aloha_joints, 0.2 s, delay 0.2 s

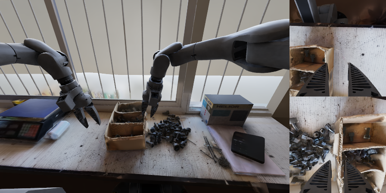R joints 18 -21 -112 -70 -3 37 57, 335 4 138, 15 18 -97, 4 98 19, 40. L joints -22 59 112 -70 18 -79 -47, 245 296 154, 0 -24 -97, 0 97 -24, 62. Base. Camera -238 26 565, 88 -1 -47, -2 -100 -2
[-0.381, 1.030, 1.960, -1.228, 0.321, -1.386, -0.812, 0.52, 0.317, -0.369, -1.952, -1.223, -0.052, 0.654, 1.000, 0.33, 0.000, 0.000, 0.000]

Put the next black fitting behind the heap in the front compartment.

[-0.381, 1.030, 1.960, -1.228, 0.321, -1.386, -0.812, 0.52, 0.324, -0.464, -1.994, -1.170, -0.282, 0.834, 0.877, 0.31, 0.000, 0.000, 0.000]
